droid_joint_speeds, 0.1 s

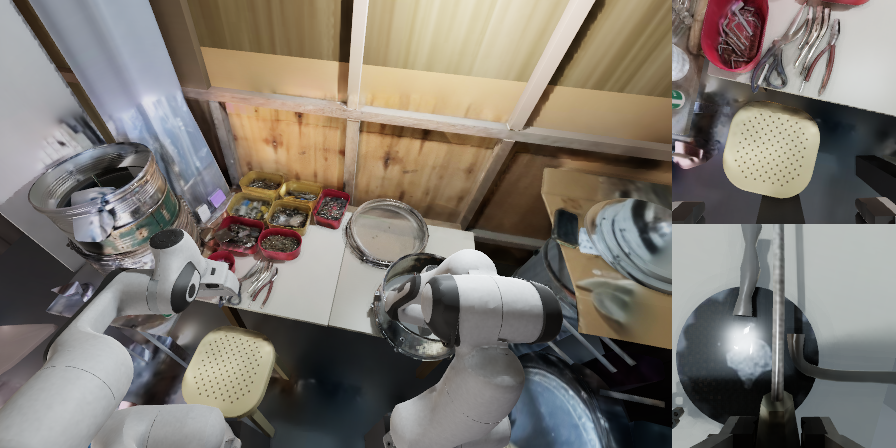R joints 3 10 -11 -159 8 169 117, 372 -371 60, 0 0 -100, -100 -4 0, 22. L joints 0 -38 -1 -159 -1 120 44, 329 300 301, 0 0 -100, 0 -100 0, 78. Camera -74 -35 1114, 64 -4 -77, -3 -100 3

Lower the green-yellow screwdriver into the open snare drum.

[-0.18, 0.29, 0.22, 0.07, 0.20, 0.22, -0.16, 1.00, 0.00, 0.00, 0.00, 0.00, 0.00, 0.00, 0.00, 0.00]
